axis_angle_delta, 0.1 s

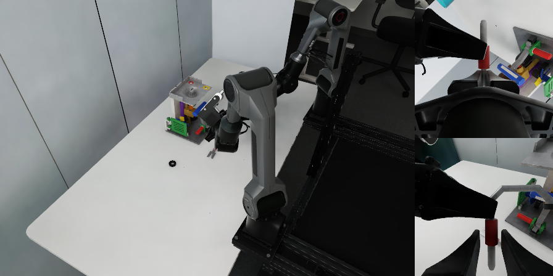R 255 -21 145, 58 64 -50, 67 -73 -15, 27. L 281 7 167, 50 -81 -32, 44 55 -71, 7. Camera -106 758 851, 37 -63 -69, -86 -51 0

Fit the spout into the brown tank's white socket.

right position: -0.5 -0.5 0.2; rotation: -0.71 0.67 0.22 0.3; gripper: 2.7
left position: 0.2 -0.5 1.3; rotation: -0.31 -0.65 -0.70 2.6; gripper: 0.0
